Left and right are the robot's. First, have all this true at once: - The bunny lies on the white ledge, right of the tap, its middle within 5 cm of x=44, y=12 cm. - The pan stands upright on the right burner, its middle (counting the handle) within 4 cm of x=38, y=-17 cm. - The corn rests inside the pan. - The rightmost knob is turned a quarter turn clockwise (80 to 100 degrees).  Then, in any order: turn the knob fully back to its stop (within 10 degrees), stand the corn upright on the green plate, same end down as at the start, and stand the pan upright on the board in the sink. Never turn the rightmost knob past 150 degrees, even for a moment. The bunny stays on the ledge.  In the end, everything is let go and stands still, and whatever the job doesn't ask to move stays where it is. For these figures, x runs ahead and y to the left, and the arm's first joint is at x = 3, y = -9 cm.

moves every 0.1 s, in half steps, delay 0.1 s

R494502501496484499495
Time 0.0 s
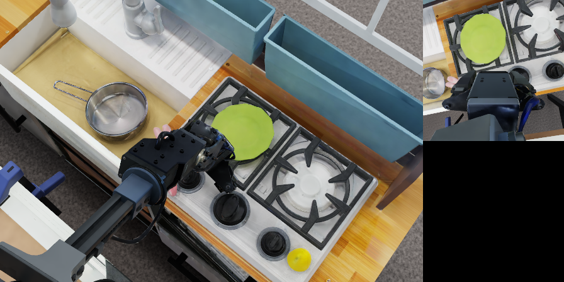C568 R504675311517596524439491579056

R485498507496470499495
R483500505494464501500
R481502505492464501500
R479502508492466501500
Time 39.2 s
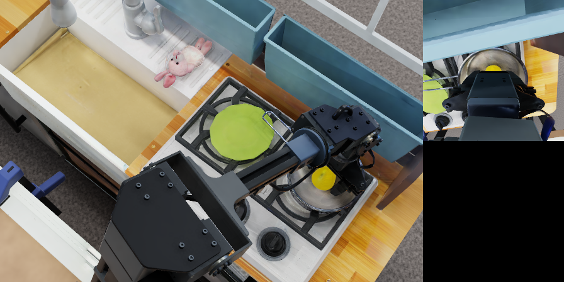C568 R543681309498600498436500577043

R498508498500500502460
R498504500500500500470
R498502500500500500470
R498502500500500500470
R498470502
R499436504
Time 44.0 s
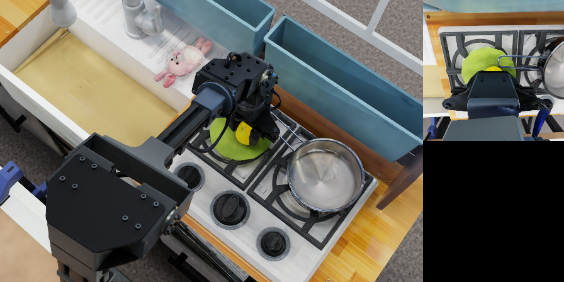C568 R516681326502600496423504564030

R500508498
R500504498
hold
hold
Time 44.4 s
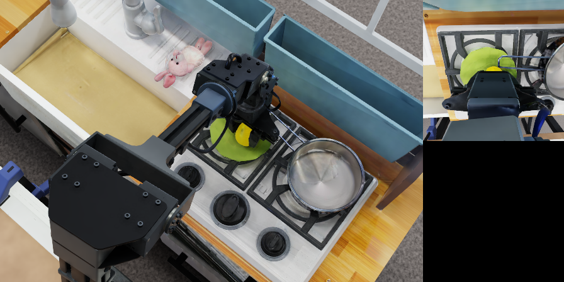C568 R516682326502600495423505564030

hold
R498502500500500500514
R498502500500500500514
R500502500500500500513
hold
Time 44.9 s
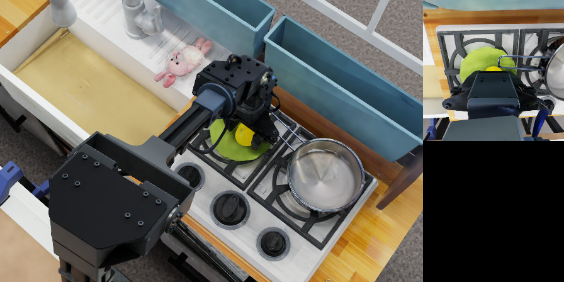C568 R516682326502600495423505564042

hold
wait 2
R500468502500506500508
R498436502500510500508
R515412495504516499505
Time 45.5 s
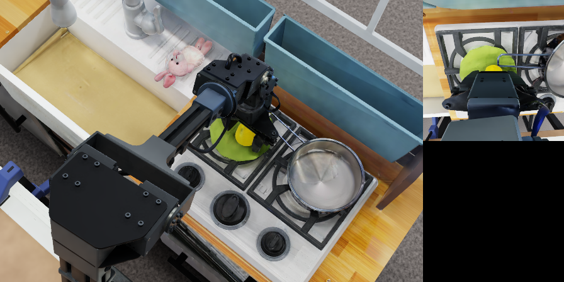C568 R515681325500600493425505566048

R532402485506520499500
R547438468506518499500
R562478455506516499500
R563498449504514499500
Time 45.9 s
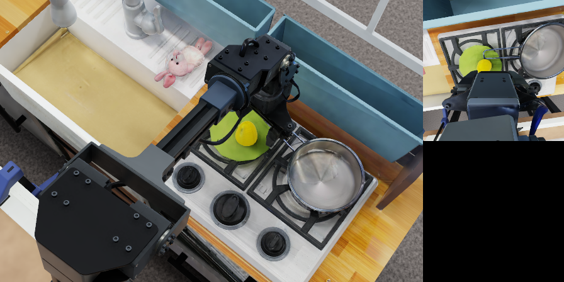C568 R521668322499600494433504574051

R541496467504508499500
R539500467504510499475
R548506460502510500475
R558508448502512500485
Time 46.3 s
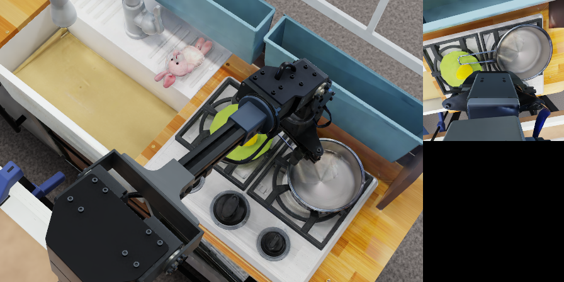C568 R529669314499600495438503578035

R543504465504510499500
R539510467502508502500
R543514465502508502500
R546512462502510500500
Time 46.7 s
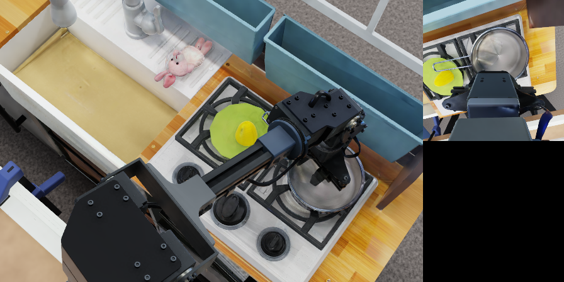C568 R537670307498600496443502582027

R539508469502510500500
R529504479502506500500
R526504484
R522502484502504500500
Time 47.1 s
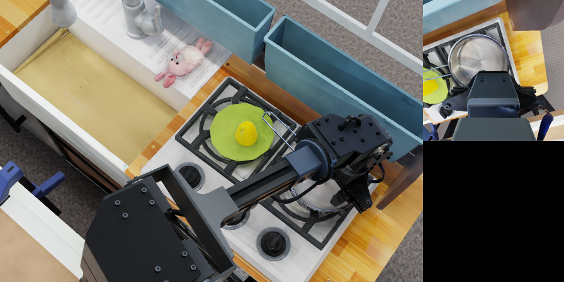C568 R544673301497600496447502585026

R520502485
R518502487502504500500
R516500489
R516500487
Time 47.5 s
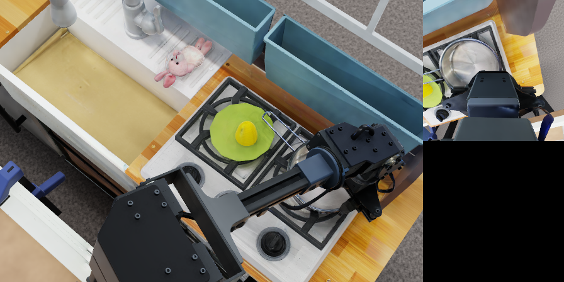C568 R546674299497600496449502586026

R516502487502504498500
R513500492
R509498494
R506496497
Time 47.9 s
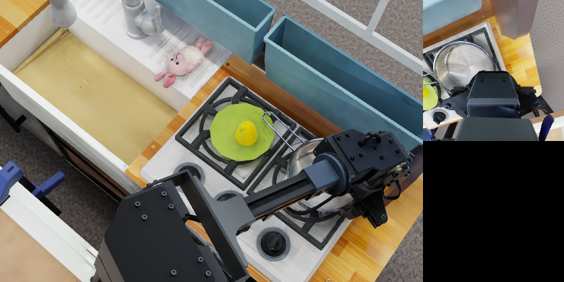C568 R548674298497600496450502586026

R506496497
R506496497
R506496497
R506496499
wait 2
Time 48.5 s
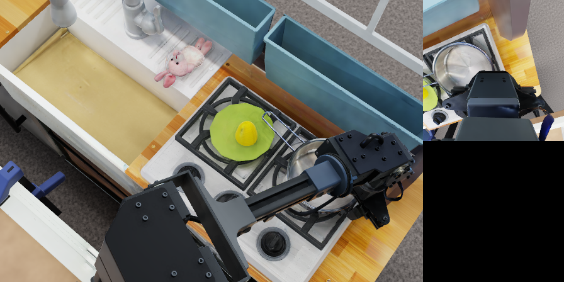C568 R549674297498600497450501587026

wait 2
R498516498
R497532496
R495536495
R493534495
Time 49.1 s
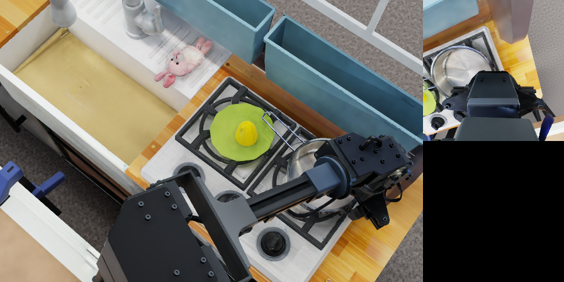C568 R549677298499600498451501587026

R493530497
R495530497
R495518497498498502473
R495510497499498504473
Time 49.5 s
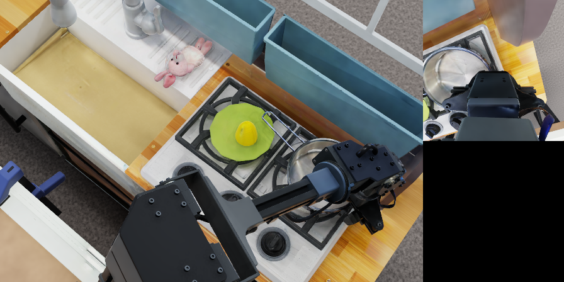C568 R549682297499600498450501587020

R498502498500500502487
R495504497498500502492
R497504496498500500492
R498504498498500500492
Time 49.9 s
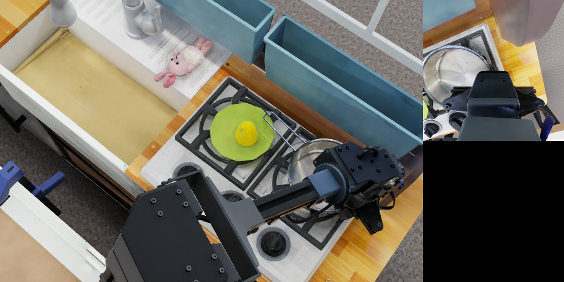C568 R549682297498600499449500586008

R496478499
R496454501
R498444500
R502444502
R505454503
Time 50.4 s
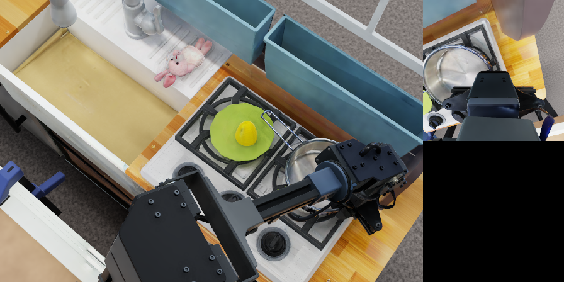C568 R548679297494600497450500587008

R505474503
R502486502
R502486502
R502486502
R502486502
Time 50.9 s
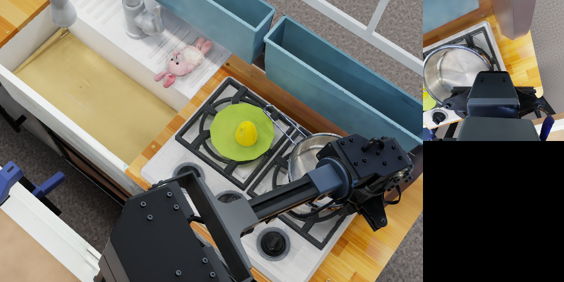C568 R548676297495600498450500586008

R500490502
R500492500
R500496500
hold
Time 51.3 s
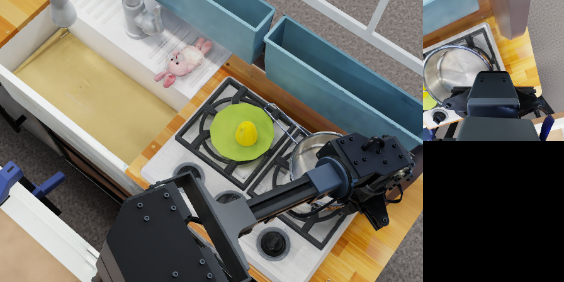C568 R548674297496600498450500587008

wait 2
R478498477
R458498456
R468498467
R469500462
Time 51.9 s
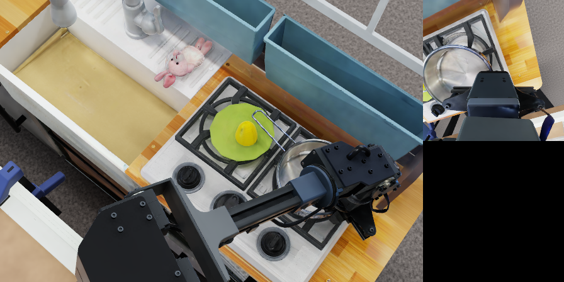C568 R543673293496600497451500587007

R458504456498498500493
R446500446
R468500465
R459500485
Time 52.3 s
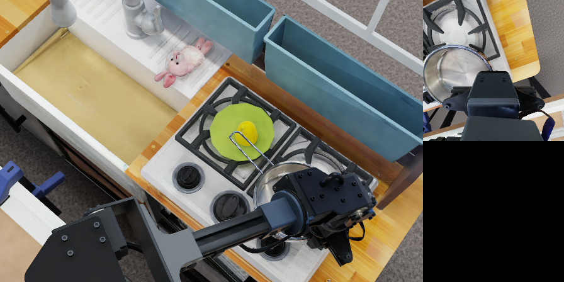C568 R535673285495600497450501587007

R439504498500502500493
R425502500500504500493
R431502522502502500493
R435502535502502500493
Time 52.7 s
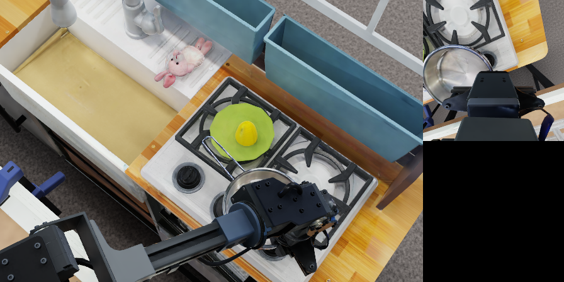C568 R524673283495600497453501588007

R436504543502502500493
R458504529
R458504529500500500493
R447506537500506500493
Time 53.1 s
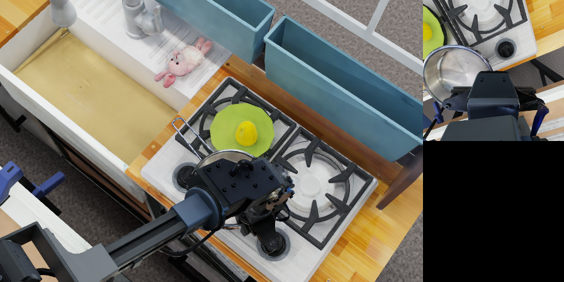C568 R514672290496600497456501590007

R435506545
R458504529502498500493
R461506531500498500493
R452508540500502500493
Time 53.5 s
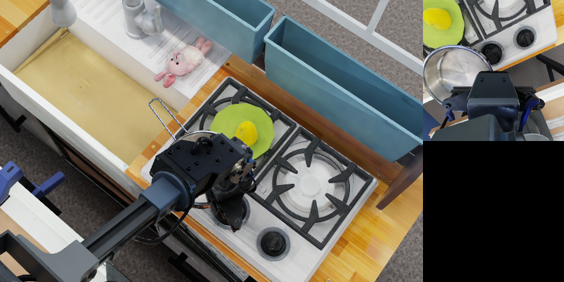C568 R504673297496600497459501591007

R439510549500498500493
R461510531
R463512533496496501493
R457514546
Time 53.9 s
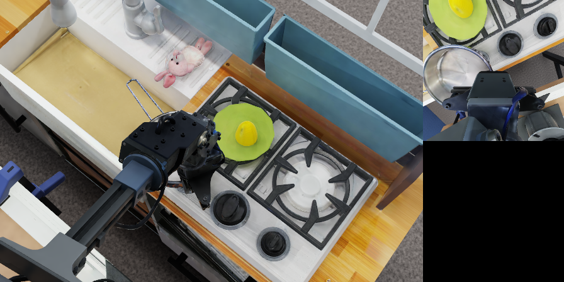C568 R495673304497600498461501592007

R446516556496496501493
R465514536
R465514536496496501493
R459514547
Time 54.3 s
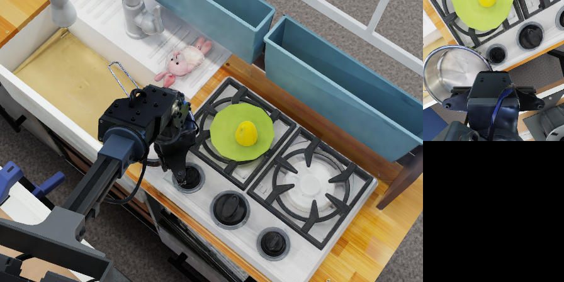C568 R488674312498600496461503592007

R446518556494496501493
R465516534494496501493
R465516534494496499493
R457516544
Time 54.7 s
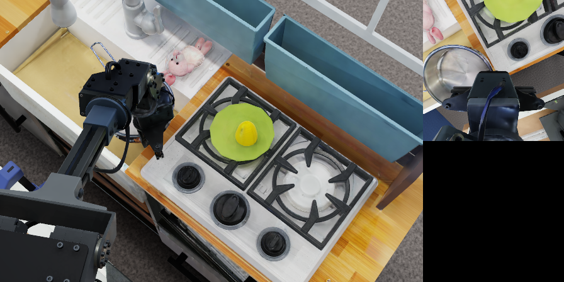C568 R480675322498600496461503592007

R446520554494496501493
R464518530494496501493
R470532527
R465548532494500501493
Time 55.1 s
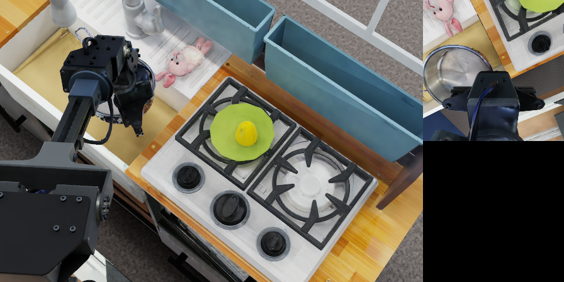C568 R473677330499600494460505592007

R458560537492498501493
R471572523
R487580510
R494584499
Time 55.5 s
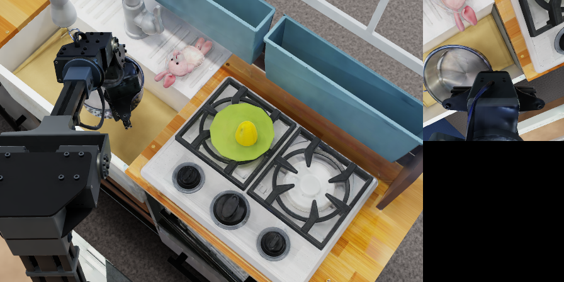C568 R468687336499600492460507591007

R495558495
R495554493
R495558495
R495554495
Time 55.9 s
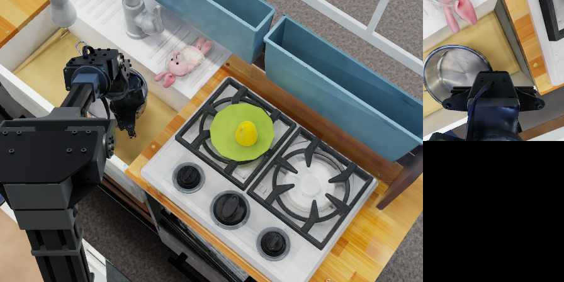C568 R468698337499600492460507591007

R494552491
R495542493
R495528493
R495524495
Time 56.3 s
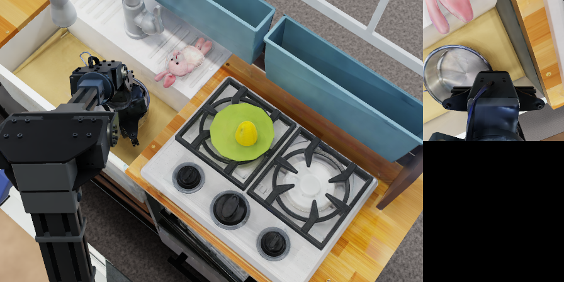C568 R468705337499600492460507591007

R495524495
R495528493
R495528493
R495524495
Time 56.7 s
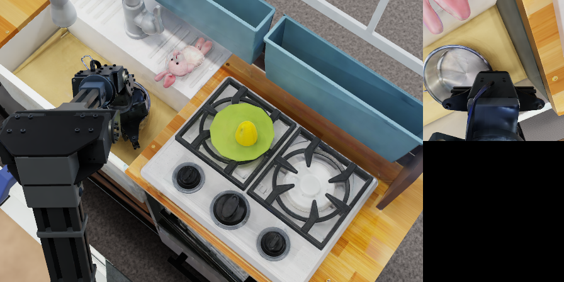C568 R468708336499600491460508591007

R495526493
R495520495
R495516495498500500519
R495512495498498500519
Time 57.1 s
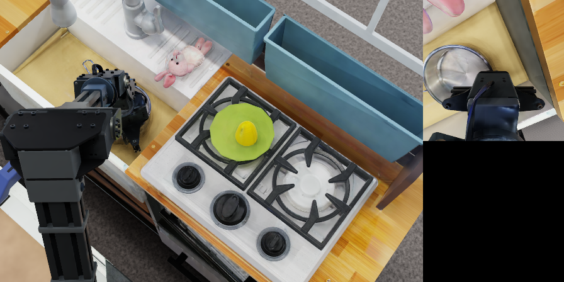C568 R468711336499600491460508591009

R495510495498500502515
R495510495
R495510495
R497510494
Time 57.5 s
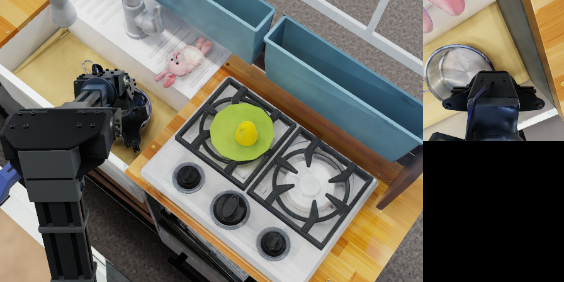C568 R468711336499600492460507591025

R497506496
R498504498
hold
hold
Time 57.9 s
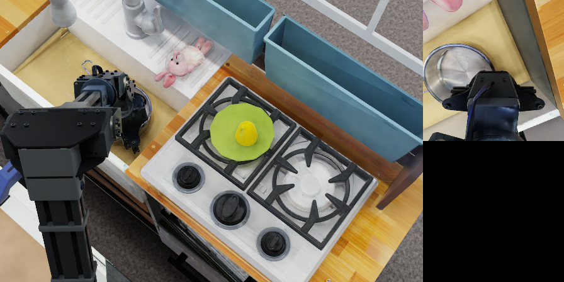C568 R467712336498600491460508591025

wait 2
R500478500
R500456502
R501428504502500500530
R501406504504500499530
R504400497504498499518
R505404491
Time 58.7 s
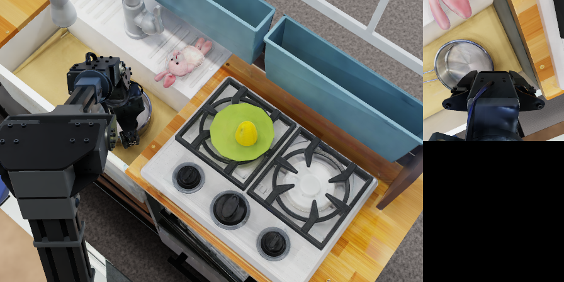C568 R467700336498599490460509591053

R505422491
R507442491
R505470493
R506486497
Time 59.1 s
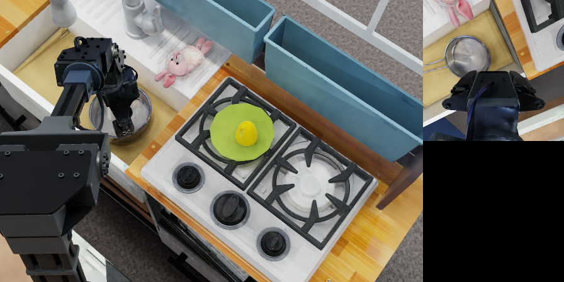C568 R467687334497600491460507592055

R506494497
R506494497
R506494497
R506494497
R506496497
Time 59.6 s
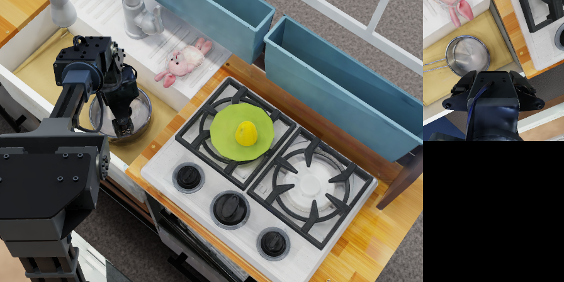C568 R467687334498600491460507592055

R504496497
R502498500
hold
hold
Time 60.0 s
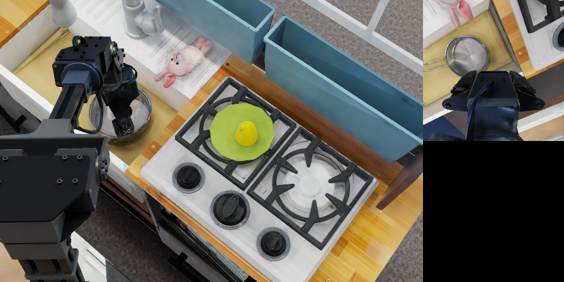C568 R467686334498600491460507591055

hold
hold
hold
hold
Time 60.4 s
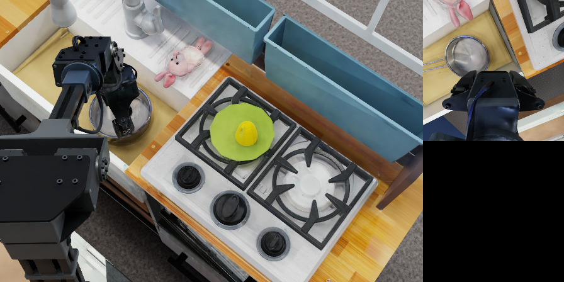C568 R467686334498600491460508591055

hold
hold
hold
hold
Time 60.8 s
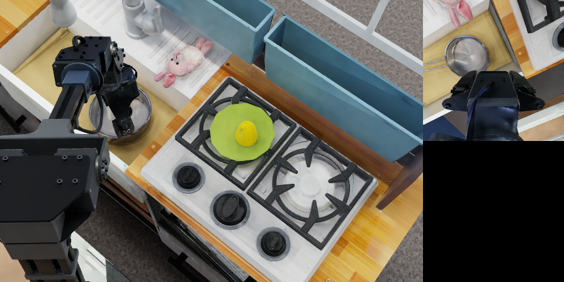C568 R467686334498600491460508591055

hold
hold
hold
hold
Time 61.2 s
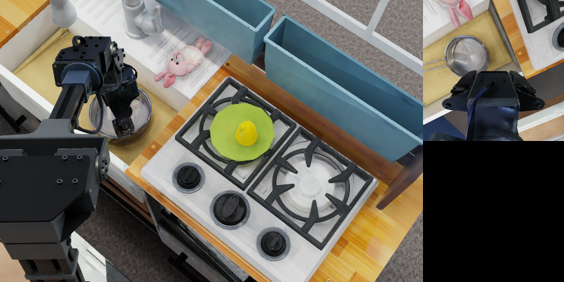C568 R467686334498600491460508591055

done
